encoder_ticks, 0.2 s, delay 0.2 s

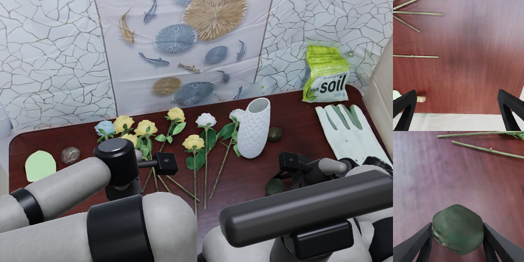R joints 28 69 -2 -122 12 1 -47, 309 -184 45, 20 71 -67, 96 -28 -1, 52. L joints -55 74 -75 -141 -7 58 -59, 302 181 224, -1 1 -100, -100 2 1, 89. Camera -166 165 1138, 53 -15 -83, -28 -96 0
2369,2831,2023,661,2180,2064,1511,52,1425,2887,1189,440,1965,2703,1381,89

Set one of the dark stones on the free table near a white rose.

2356,2801,1999,691,2153,2048,1507,47,1423,2881,1190,441,1965,2708,1378,89
